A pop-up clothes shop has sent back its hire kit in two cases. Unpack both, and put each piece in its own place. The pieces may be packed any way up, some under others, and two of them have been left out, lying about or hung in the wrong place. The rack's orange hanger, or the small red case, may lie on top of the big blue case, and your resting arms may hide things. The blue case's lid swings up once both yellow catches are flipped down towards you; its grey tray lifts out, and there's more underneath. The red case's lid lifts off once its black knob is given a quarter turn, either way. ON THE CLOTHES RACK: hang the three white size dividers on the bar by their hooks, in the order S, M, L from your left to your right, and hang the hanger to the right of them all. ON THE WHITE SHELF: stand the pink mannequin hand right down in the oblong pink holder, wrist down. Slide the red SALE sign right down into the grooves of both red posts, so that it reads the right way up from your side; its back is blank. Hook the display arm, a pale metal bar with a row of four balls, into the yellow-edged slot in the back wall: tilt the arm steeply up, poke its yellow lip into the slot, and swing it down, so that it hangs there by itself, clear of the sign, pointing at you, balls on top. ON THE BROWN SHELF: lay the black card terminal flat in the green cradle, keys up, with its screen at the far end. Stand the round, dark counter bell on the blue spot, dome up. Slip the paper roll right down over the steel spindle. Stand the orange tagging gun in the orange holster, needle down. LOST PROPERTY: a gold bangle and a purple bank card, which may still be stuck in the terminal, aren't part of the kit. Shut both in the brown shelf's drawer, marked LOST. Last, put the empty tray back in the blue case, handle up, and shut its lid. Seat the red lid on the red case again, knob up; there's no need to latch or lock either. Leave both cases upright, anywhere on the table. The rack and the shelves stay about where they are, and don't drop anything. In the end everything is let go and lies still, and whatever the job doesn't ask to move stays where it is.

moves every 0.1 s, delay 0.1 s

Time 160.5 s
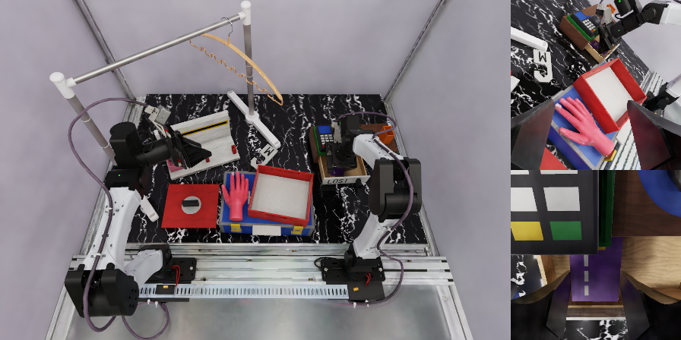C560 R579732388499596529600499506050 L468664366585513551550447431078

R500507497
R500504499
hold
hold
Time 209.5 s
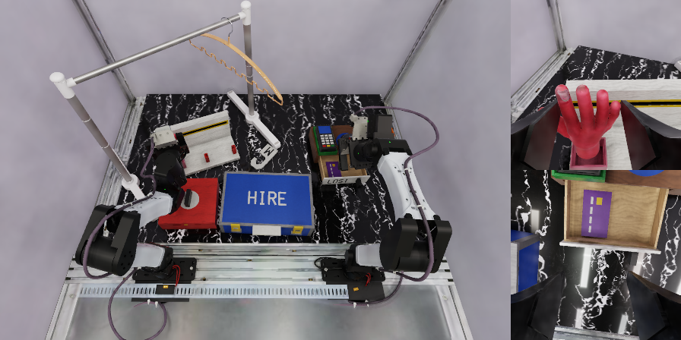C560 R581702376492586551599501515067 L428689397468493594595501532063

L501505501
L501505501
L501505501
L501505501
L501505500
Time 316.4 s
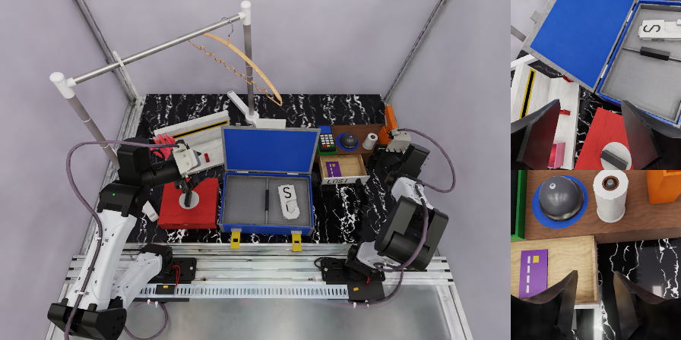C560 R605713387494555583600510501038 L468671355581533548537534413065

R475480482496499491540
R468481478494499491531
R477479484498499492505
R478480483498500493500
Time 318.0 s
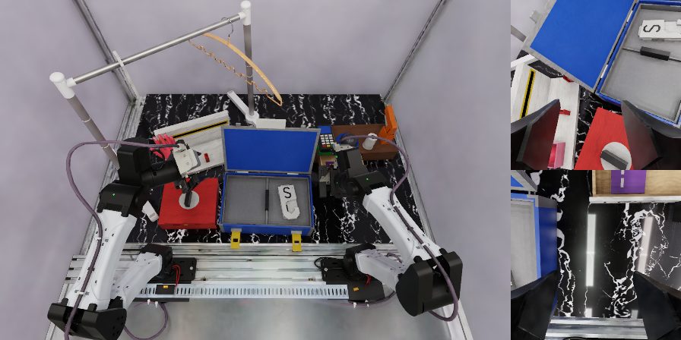C560 R566713356500587550600497505081 L468671355581533548537534413065

R467475497503500503500
R468476497502502503500
R467477495502502503500
R459476493500500503500
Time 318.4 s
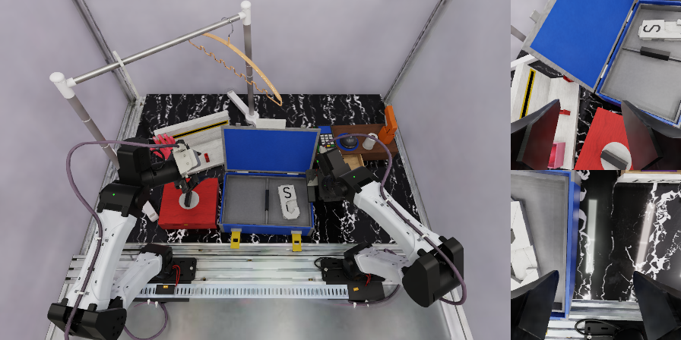C560 R556712350501591542600496507081 L468671355581533548537534413065

R464477496502499504500
R465478496501500505500
R464479495501501505500
R460479495501500505500
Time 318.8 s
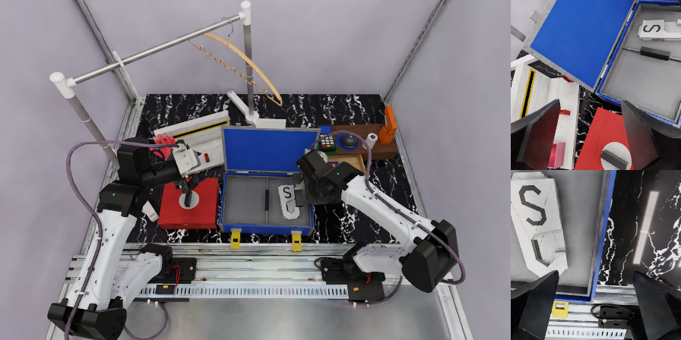C560 R547711345500594535599496510081 L468671355581533548537534413065

R463480496502499506500
R470484500503500506500
R474487503504500507500
R474489504505499508500
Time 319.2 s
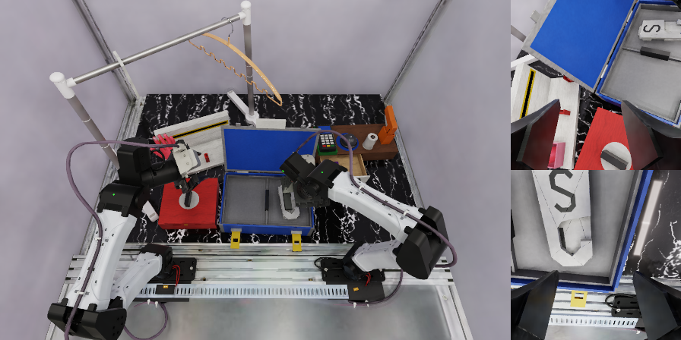C560 R539711342501595530599496511081 L468671355581533548537534413065

R474489505505498508500
R474487506506498509500
R476486508506498509500
R479487509507498509500
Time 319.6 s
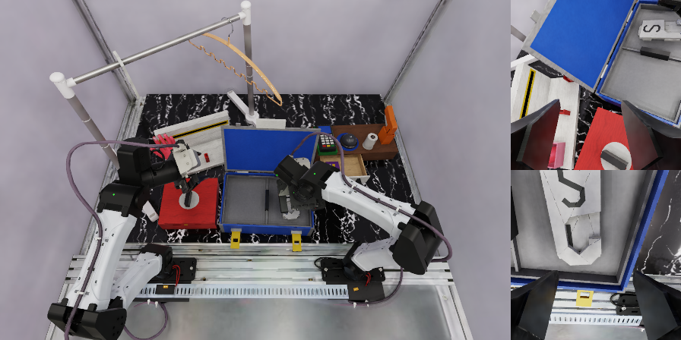C560 R537713340502596528599494512081 L468671355581533548537534413065

R481488510507498509500
R482490510507497508500
R484493508506497507500
R485494507505497507500
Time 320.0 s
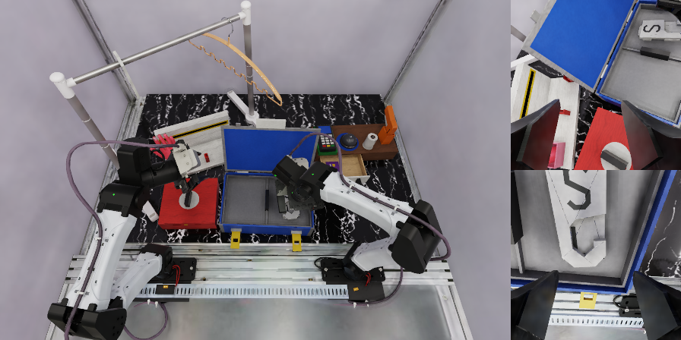C560 R535714341501596528599496511081 L468671355581533548537534413065

R486493507505497506500
R487491507505497507500
R487490507505497507500
R487489507506497507500
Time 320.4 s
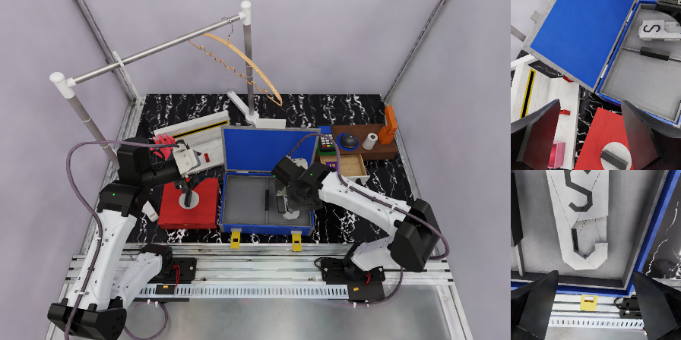C560 R535715341501596528599495511081 L468671355581533548537534413065

R487490506505497507500
R488490505505497506500
R491490504504498505500
R494491503503498504500
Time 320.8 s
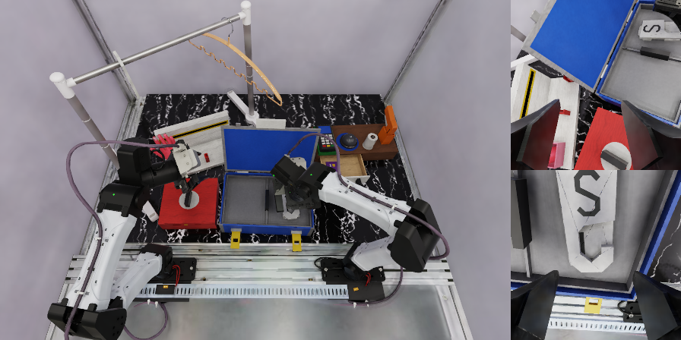C560 R533714342498595531599499512081 L468671355581533548537534413065

R497492502503499503500
R498495502
R499497501
hold
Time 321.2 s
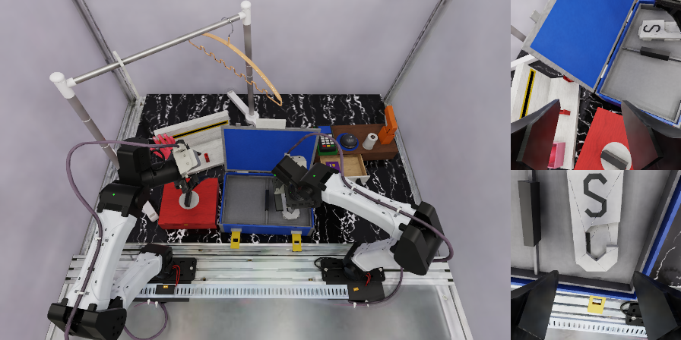C560 R532712343494594533599501513081 L468671355581533548537534413065

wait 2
R498505503
R495510505501500501500
R496514505
R498519503
R502523500
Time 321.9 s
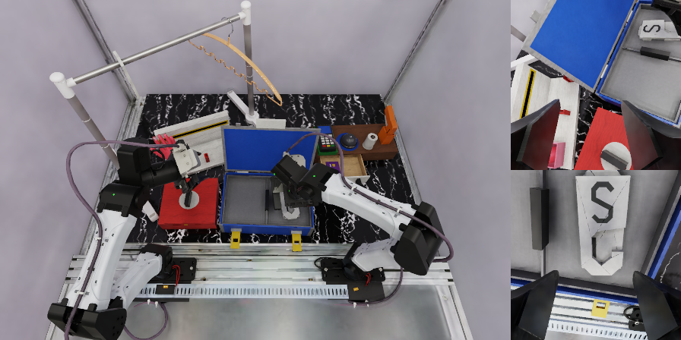C560 R530712344492593535599504514081 L468671355581533548537534413065

R503524499498500497500
R503523499498500497500
R503523499498500497500
R504521499498500497500
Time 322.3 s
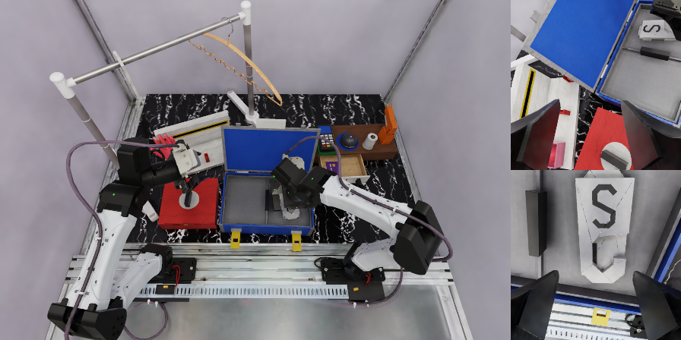C560 R530716344491593535599504514081 L468671355581533548537534413065

R505520498497500496500
R506519497497500496500
R507520496497500496500
R508518496497501496500
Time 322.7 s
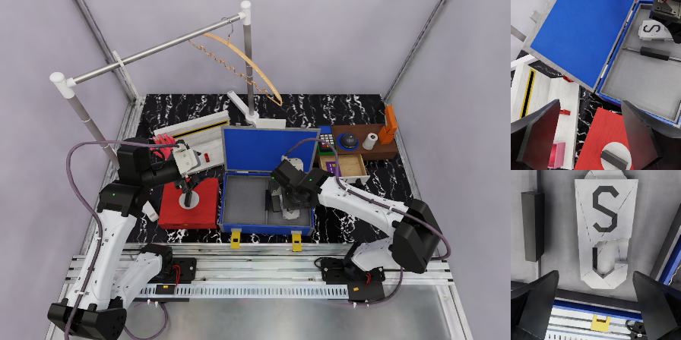C560 R530719344492593535599503514081 L468671355581533548537534413065

R507515496497501496500
R506512497497501496500
R506512497497501496500
R506512497497501497500
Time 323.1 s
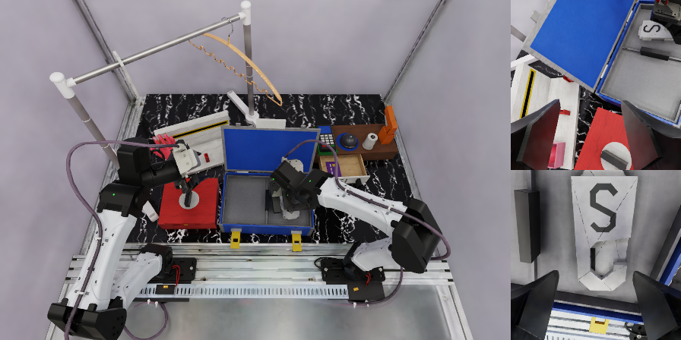C560 R530720344492593535599503515081 L468671355581533548537534413065

R506511497497501497500
R506510497498501497500
R504508498
R503504499
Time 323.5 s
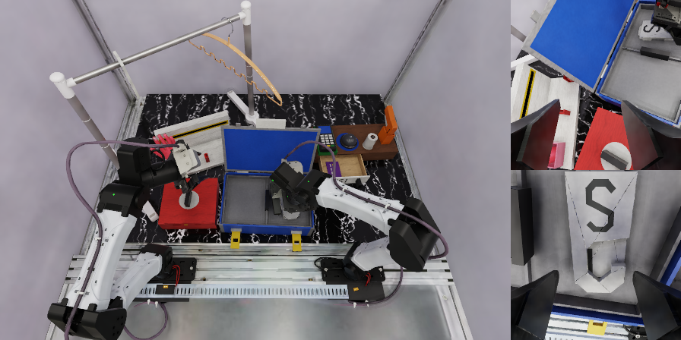C560 R531722343495594533599501514081 L468671355581533548537534413065

hold
hold
hold
R500499500500500500461
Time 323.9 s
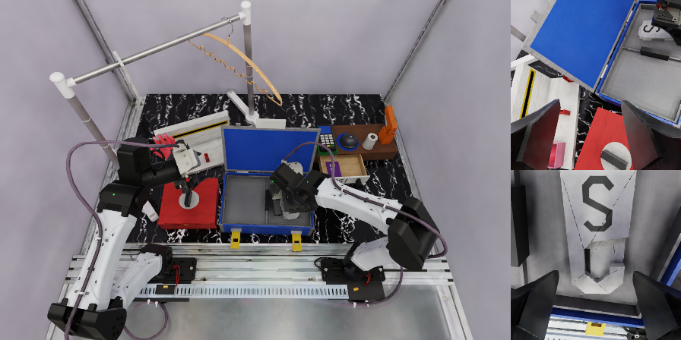C560 R531722343495595532599500514081 L468671355581533548537534413065

R500499500500500500461
R500499500500500500473
R500499500500500500487
R500499500500500500486
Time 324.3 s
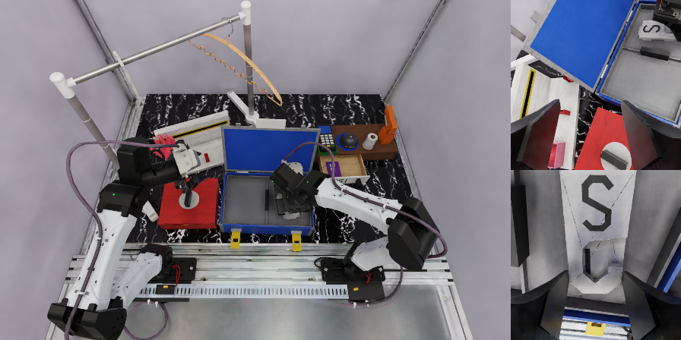C560 R531723343495595532599500514057 L468671355581533548537534413065

R500499500500500500486
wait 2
R502500499
R503500498499500499490
R504493497
R505486496498500498490
R503480498499500499490
R498475502501500501490
R495479504502500503490
R496484504503500503490
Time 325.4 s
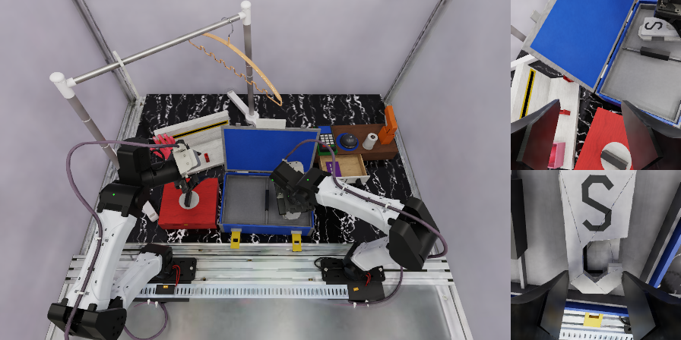C560 R532720342497595531599499514057 L468671355581533548537534413065

R498488502
R498489502
R498489502
R498489503502500502490
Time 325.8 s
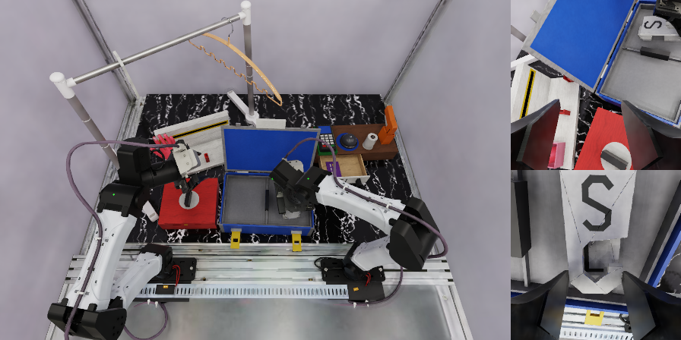C560 R532719342497595531599499514057 L468671355581533548537534413065

R498489503
R497492503
R499496501
hold
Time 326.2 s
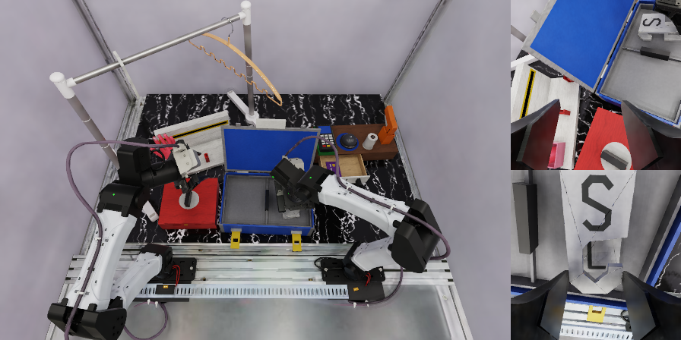C560 R531716343495594533599500514057 L468671355581533548537534413065

hold
hold
hold
hold
R495497498499497503490 L501503497502502504472
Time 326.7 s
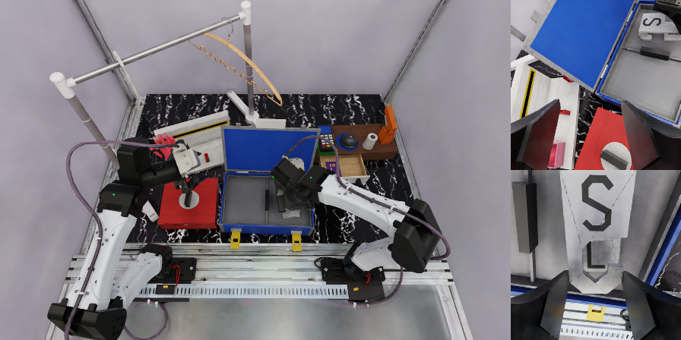C560 R532716343495595532599500514057 L468671355581533548537534413065

R491494495497493505490 L501506495504505507472
R483487492496488510490 L503508490507508512480
R476481489494484514490 L505510486509511515500
R471477488494481518490 L508510482511514518500
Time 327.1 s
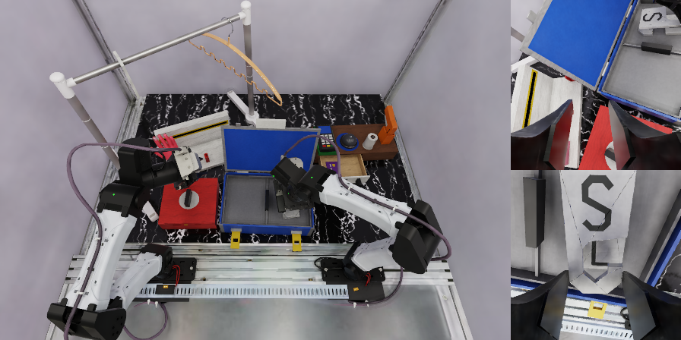C560 R529713342488595530598506521057 L469672353582537545529541413038

R468475488493479520490 L508510481512515519500
R468476488492477520490 L507509480513515520500
R467476489492477521490 L507509480513515520500
R468478490492476521490 L506509481513514520500
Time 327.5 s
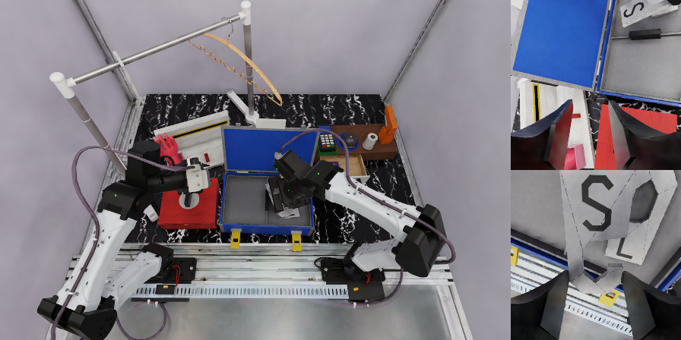C560 R523707340471593523592520534057 L472674348582544537510552415038

R468481491492476521490 L505509482513514520500
R469483492491476522490 L505509482514514520500
R468485493491476522490 L504509483514513521500
R468486493490476521490 L505509483514513520500
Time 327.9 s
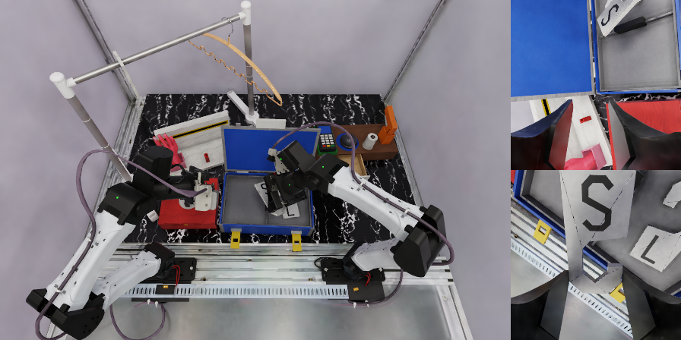C560 R516701338451587508578539549057 L476676342579555529483563425038

R468485492490475521490 L504508484514513520500
R469484492490475522490 L505505486513512517500
R471484492490476522490 L506504488513511515500
R474486491490478521490 L509506494510508511500
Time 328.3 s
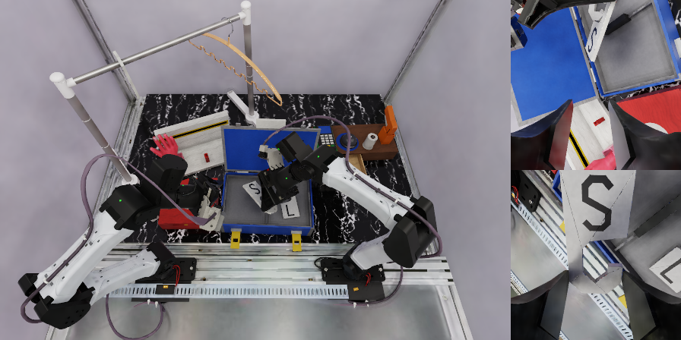C560 R509697337439578492561554558057 L479677336574563524462568438038

R477487491490480518490 L510508498508506508500
R481488491491483516490 L509508502506503506500
R485491492492487513490 L507506504505502504500
R488493493493489511490 L506507504504501502500
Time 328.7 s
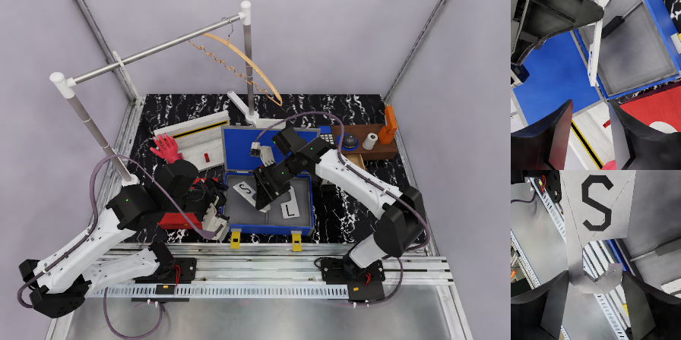C560 R505694337433571481547562563057 L482678335572566523455569443038

R490494494493491510490 L506508504
R489494495493491509490 L506511502501501501500
R489495496493492509490 L507514502
R489496497493493508490 L504514501499501503500
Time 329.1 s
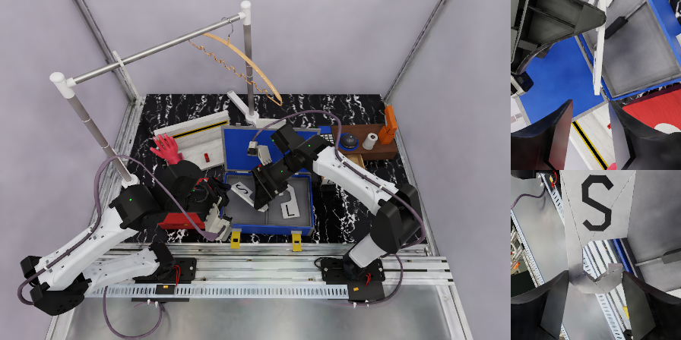C560 R503693336430567475540565564057 L483679335572566523454570445038

R490497498493494507490 L502513499499501503500
R492497497494495506490 L501511498
R493497497494496506490 L500510498
R494497495494496506490 L500509498
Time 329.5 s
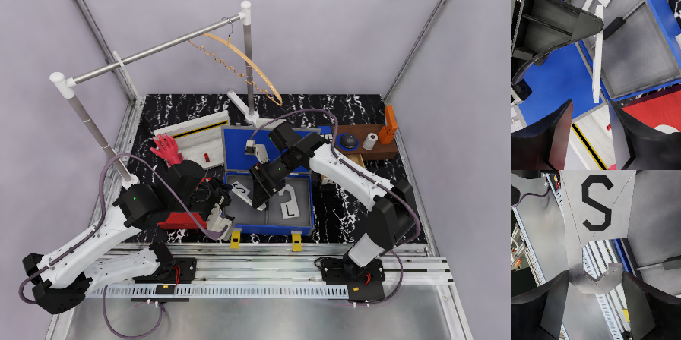C560 R502693337430566473538567564057 L484680336571567523453569445038

R494497495494496505490 L500510498
R494498496494496505490 L500509498
R495498496495496505490 L500509498
R495498496495497505490 L500507499
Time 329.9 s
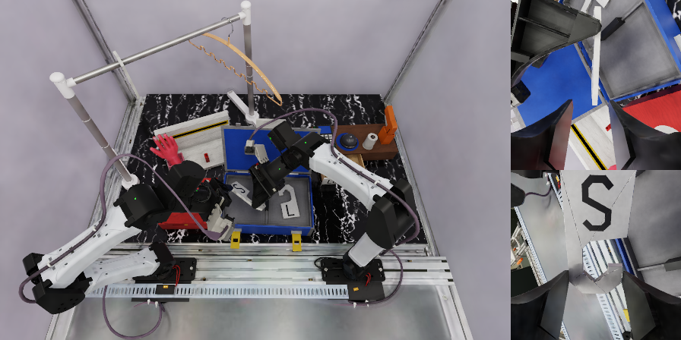C560 R501693337430565472537568564057 L484681335571567522452568445038

R497497496496498504490 L499504500
R498497496497498503490
R498499498
hold
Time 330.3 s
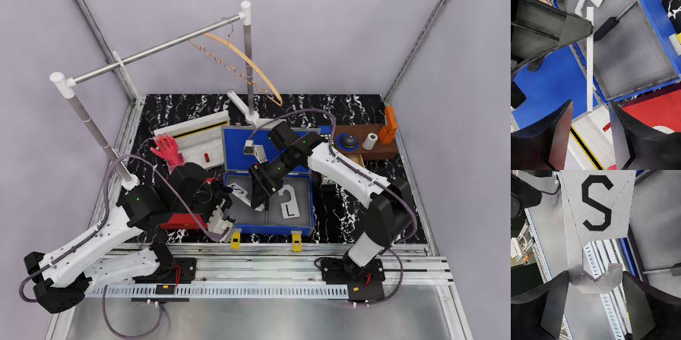C560 R501692336428561468533571562057 L484683335570568522451567444038

hold
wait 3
L504501503
L508503506500500499500
L510505506
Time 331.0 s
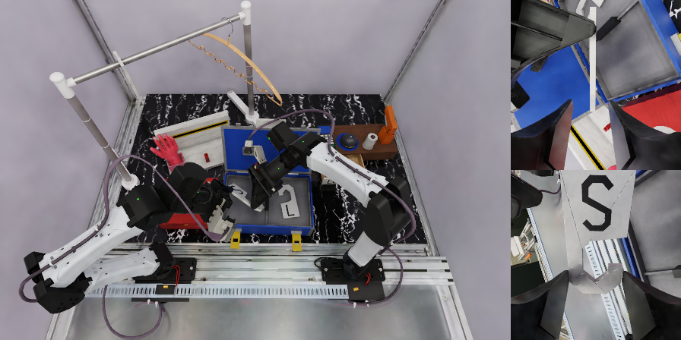C560 R500692336428561467532572562057 L484682336570568522452568445038

L510508506
L509508505
L508506504500500500500
L507504504
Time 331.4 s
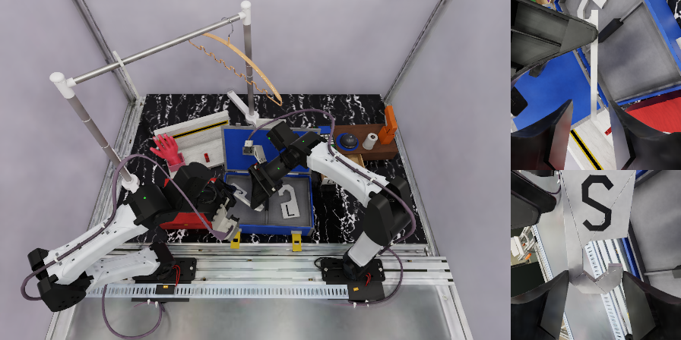C560 R500692336428561467532572562057 L487685337570568522452568445038

L506505504
L505506504
L505506503
L506505503
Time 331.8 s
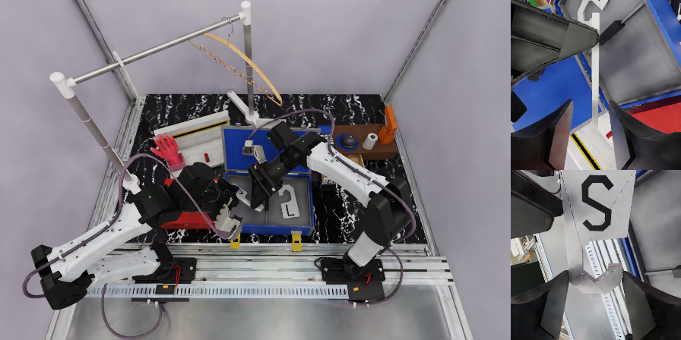C560 R500692336428561467532572562057 L488686338570568522451568445038

L506505503
L506506503
L505507504
L505507503
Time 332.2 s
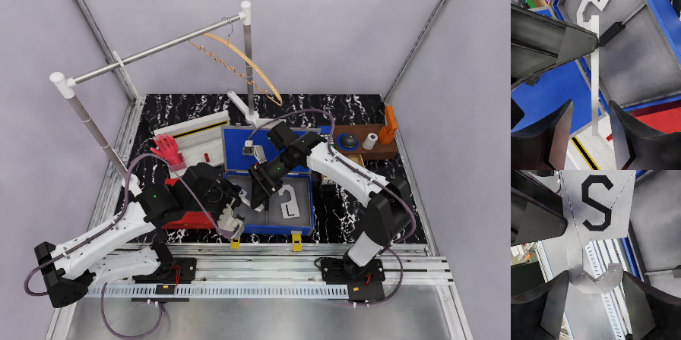C560 R500692336428561467532572562057 L490689339570568522451568445038

L505506503
L504505502499499500500
L504507502
L502506501
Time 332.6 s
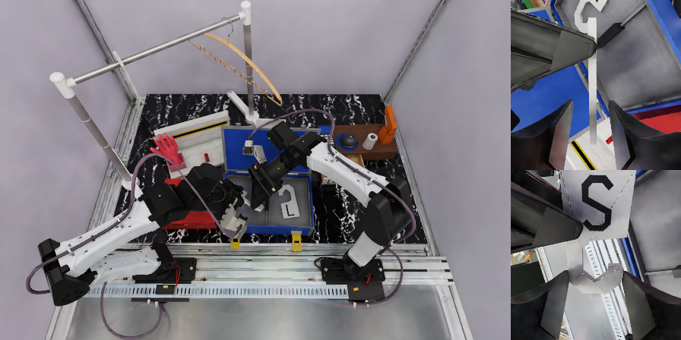C560 R500692336428561467532572562057 L491690340569569522450568446038

L501505500
hold
hold
hold
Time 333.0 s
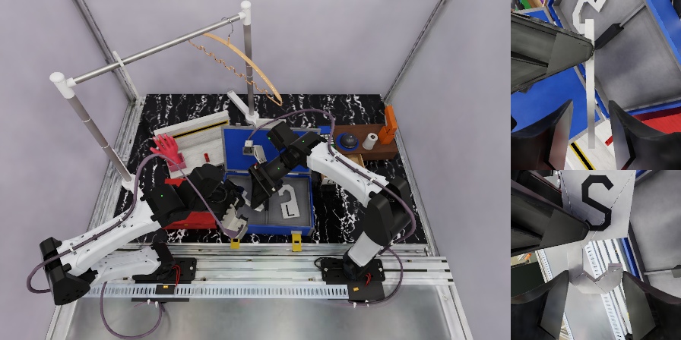C560 R500692336428561467533572562057 L491691340569569522450567446038

L500501500498499500463
L500501500498499500463
L500501500498499500476
L500501500499499500494
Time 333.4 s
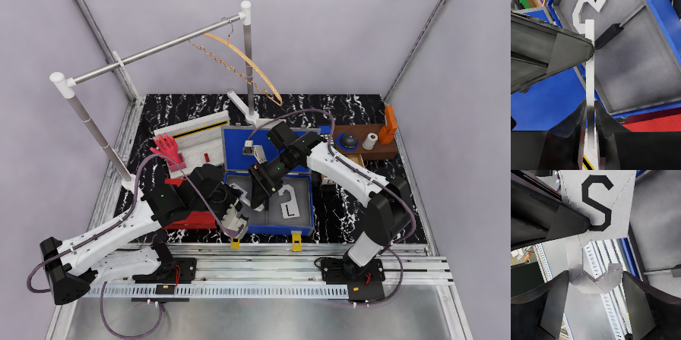C560 R500692336428561467533571562057 L491692340569569522450567445008

L500501500499499500494
L500501500499500500494
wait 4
R500499499500500501520
R500499499500500501520
R500499499500500501518
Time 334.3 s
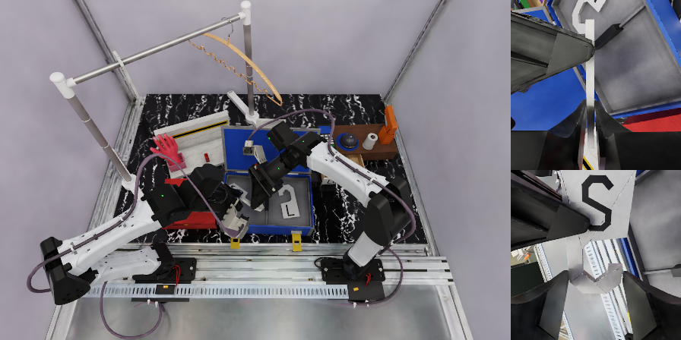C560 R501692336428561467533571562066 L491692340569569522451567444008

L500498499
L500497498
L500497498
L500497499
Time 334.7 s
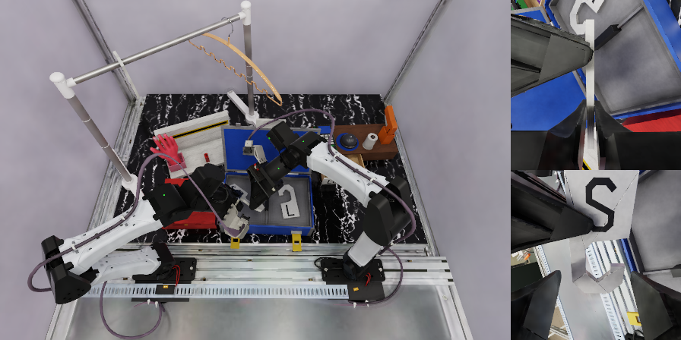C560 R500692336428561467533571562076 L492692340569570521450566444008

R501500498 L499497499
R502500496499500499500 L500498500
R506497497
R510495498498499499500
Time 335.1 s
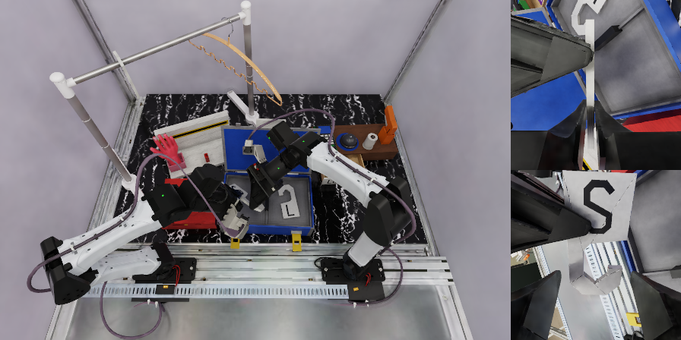C560 R500692336428561468532571563076 L492692339569569521451567444008

R513493500497499498500
R515489503
R513486505
R512487504 L501498501
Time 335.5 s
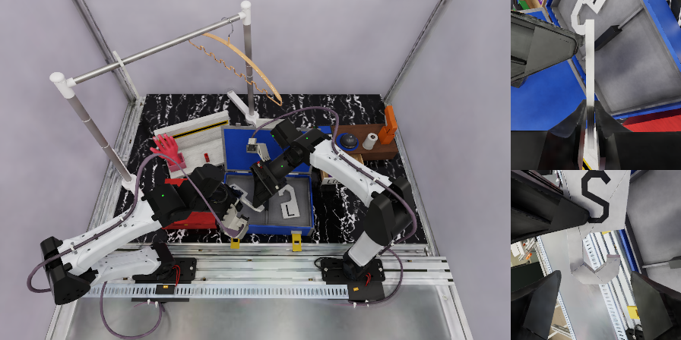C560 R504689338428562468534571562076 L491692339569569521450566444008

R513490504 L499494503501497497494
R513492504498498498500 L497490506502495494494
R516493507500500498500 L490482509505490488494
R519495510502502497500 L484476513507486483494
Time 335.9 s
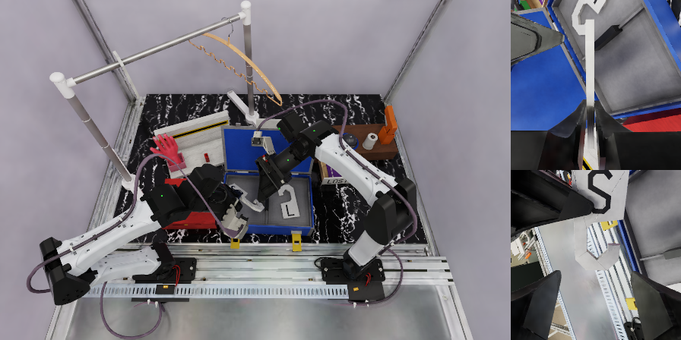C560 R507685340427562470533570563076 L491690340571567523453569444008

R528498513506507494500 L479474515508483480494
R535497515511511493500 L477474518508481480494
R544495514515514491500 L477475520507480480494
R550496510516515490500 L477475521507480480494
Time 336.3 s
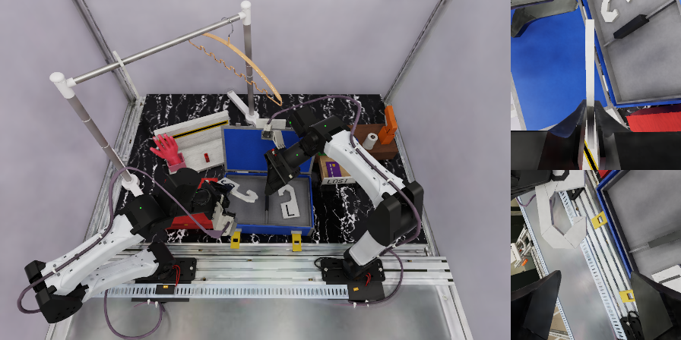C560 R515682344426565481541565564076 L484682342578550538475580446008

R539502508512512490500 L483480518505484484494
R539507508510512490500 L483480518506484483494
R541509509510513489500 L480477517507484481494
R543510510510514489500 L474473518508481478494
